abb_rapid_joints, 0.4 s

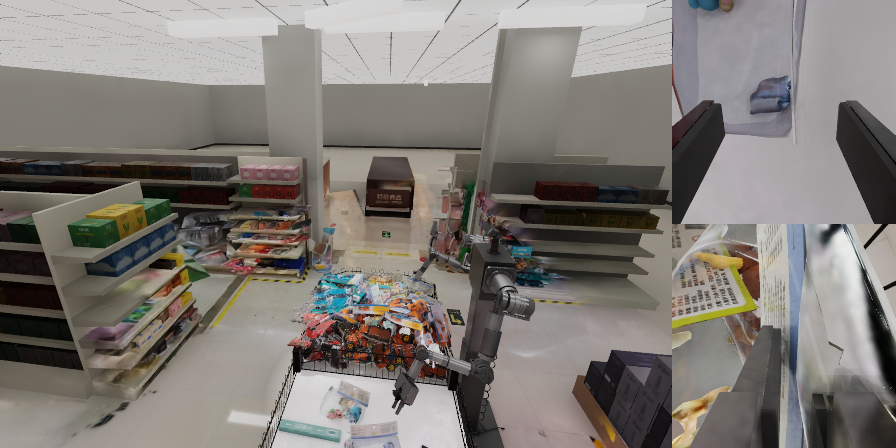R joints 94 -51 -75 -106 31 91 19, 376 -597 179, 39 -17 -91, -39 -92 1, 6. L joints -102 -69 98 -93 5 81 -21, 557 682 173, 40 40 -83, 29 -91 -30, 44. Camera 668 1935 1596, 14 -93 -34, -99 -15 0
T_ROB_R: MoveAbsJ [93.6,-51.4,-75.2,-105.5,31.3,91.4,19.0], vmax, fine, tool0;
T_ROB_R: g_MoveTo 6.3;
T_ROB_L: MoveAbsJ [-101.6,-69.2,98.1,-92.8,5.3,80.6,-21.1], vmax, fine, tool0;
T_ROB_L: g_MoveTo 44.1;

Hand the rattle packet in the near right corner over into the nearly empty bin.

T_ROB_R: MoveAbsJ [96.1,-51.3,-75.1,-107.8,31.6,96.1,19.9], vmax, fine, tool0;
T_ROB_R: g_MoveTo 0.0;
T_ROB_L: MoveAbsJ [-102.7,-68.4,97.7,-95.7,4.1,84.1,-20.1], vmax, fine, tool0;
T_ROB_L: g_MoveTo 45.3;
